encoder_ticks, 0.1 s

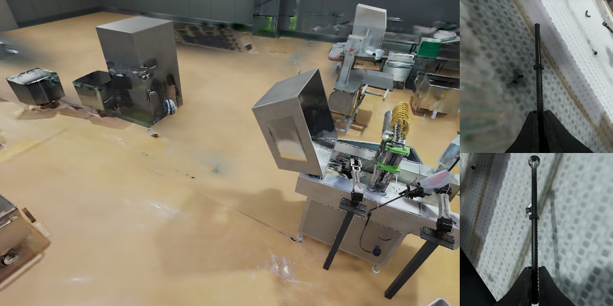R joints 14 151 87 6 -41 11, 480 -76 62, 24 73 -64, 35 -68 -64, 5. L joints 17 166 113 -25 60 30, 529 310 49, 35 -80 -49, -50 -60 62, 5. Camera -1798 515 1912, 68 38 -62, 49 -87 0
2203,3765,3040,2117,1584,2175,5,2236,3932,3335,1766,2726,2389,5

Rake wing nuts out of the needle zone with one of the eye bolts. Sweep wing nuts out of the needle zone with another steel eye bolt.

2239,3797,3055,2084,1485,2143,0,2236,3932,3335,1766,2726,2389,0
